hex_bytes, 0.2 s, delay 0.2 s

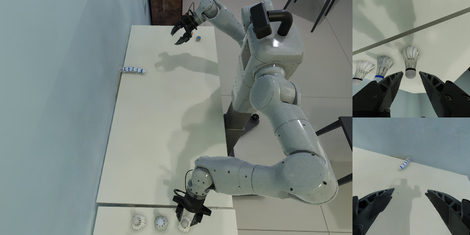R -8 850 1028, -77 59 -26, -33 -2 94, 79. L 37 916 46, -23 79 -58, 93 0 -36, 40. Camera 982, 0 87 50, 100 0 0

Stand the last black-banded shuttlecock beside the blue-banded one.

8008008008008008000007CC8067728008008007E1
